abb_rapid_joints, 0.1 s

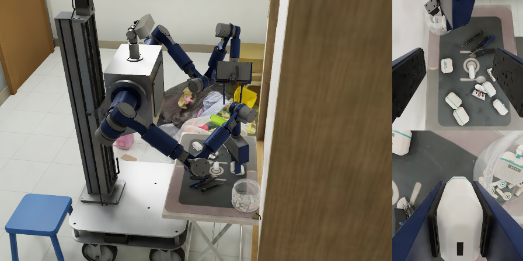R joints -37 85 47 -82 39 114 21, 433 -142 117, 7 1 -100, 45 -89 2, 20. L joints -140 -122 107 -104 -33 135 28, 399 45 334, 0 -57 -82, -100 1 -1, 62. Camera 409 -1560 1279, -8 82 -56, 99 10 0
T_ROB_R: MoveAbsJ [-36.8,85.5,46.9,-82.1,38.6,114.3,20.6], vmax, fine, tool0;
T_ROB_R: g_MoveTo 20.3;
T_ROB_L: MoveAbsJ [-140.3,-121.9,107.1,-103.5,-32.7,134.5,27.7], vmax, fine, tool0;
T_ROB_L: g_MoveTo 62.5;

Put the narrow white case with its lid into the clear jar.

T_ROB_R: MoveAbsJ [-31.7,86.1,37.4,-78.3,33.4,114.8,17.1], vmax, fine, tool0;
T_ROB_R: g_MoveTo 0.0;
T_ROB_L: MoveAbsJ [-140.0,-121.9,107.1,-103.4,-32.7,134.3,27.7], vmax, fine, tool0;
T_ROB_L: g_MoveTo 63.3;
